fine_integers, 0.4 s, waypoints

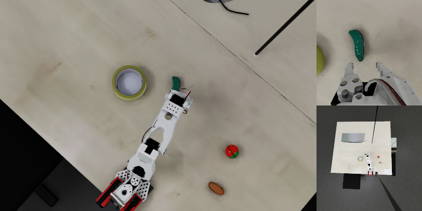R 251 72 46, 18 5 -98, 40 -92 3, 42. Camera 36 -53 1476, 11 11 -99, 69 -72 0
25124,7194,4571,-30509,-6409,-3001,4211

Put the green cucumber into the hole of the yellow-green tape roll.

27609,9926,1674,-30373,-6724,-2726,4143
